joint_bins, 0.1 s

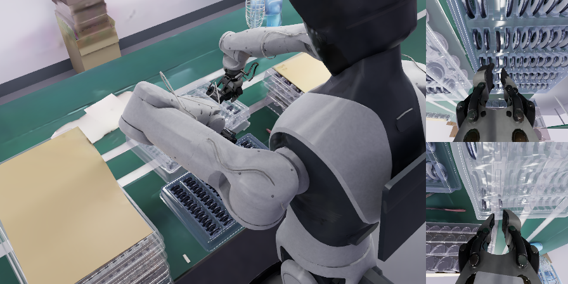R joints 10 -78 -36 -44 -19 -57 40, 562 -172 121, 4 1 -100, 99 9 4, 16. L joints -17 -74 43 -93 5 -13 -45, 368 96 73, 0 0 -100, -100 -2 0, 12. Camera -251 548 1061, 53 -41 -74, -61 -79 0

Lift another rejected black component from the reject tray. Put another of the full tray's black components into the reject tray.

125 127 128 131 125 128 125 34 131 127 129 130 130 129 129 25
